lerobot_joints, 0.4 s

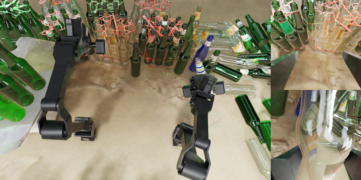R joints -19 48 23 -9 10 -33, 262 -352 128, 71 -43 -56, -9 -84 53, 59. L joints 0 71 74 -45 0 -1, 354 234 281, 75 1 -67, 2 -100 0, 85. Camera -174 -3 853, 47 1 -88, 5 -100 2
{"right_j1.pos": -18.7, "right_j2.pos": 48.3, "right_j3.pos": 22.5, "right_j4.pos": -8.7, "right_j5.pos": 10.2, "right_j6.pos": -32.6, "right_grip.pos": 68, "left_j1.pos": 0.2, "left_j2.pos": 70.7, "left_j3.pos": 74.1, "left_j4.pos": -45.0, "left_j5.pos": -0.5, "left_j6.pos": -0.8, "left_grip.pos": 99}

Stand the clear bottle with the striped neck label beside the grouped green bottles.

{"right_j1.pos": -14.0, "right_j2.pos": 54.6, "right_j3.pos": 18.5, "right_j4.pos": 13.1, "right_j5.pos": -8.3, "right_j6.pos": -10.6, "right_grip.pos": 45, "left_j1.pos": 0.2, "left_j2.pos": 70.7, "left_j3.pos": 74.1, "left_j4.pos": -45.0, "left_j5.pos": -0.5, "left_j6.pos": -0.8, "left_grip.pos": 99}
